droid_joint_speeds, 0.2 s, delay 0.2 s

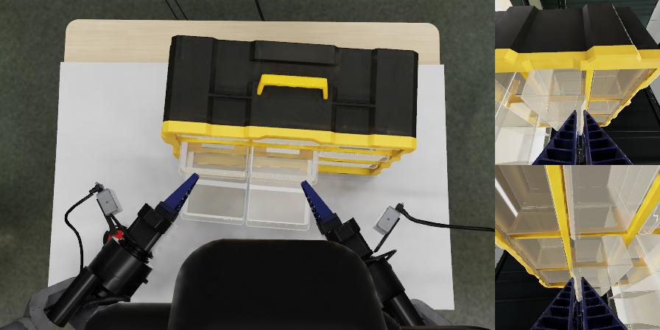R joints 16 -40 47 -95 -30 -45 -16, 261 -105 195, 88 47 0, 0 0 -100, 12. L joints 3 47 -62 -95 47 -48 25, 274 88 195, 82 -58 1, -1 0 100, 11. Camera 134 -5 1233, 16 0 -99, 0 -100 0

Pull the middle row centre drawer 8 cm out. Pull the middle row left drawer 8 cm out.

[0.05, 0.00, 0.02, 0.00, 0.02, -0.04, -0.02, 1.00, 0.05, 0.01, -0.01, -0.02, -0.02, -0.03, 0.02, 1.00]
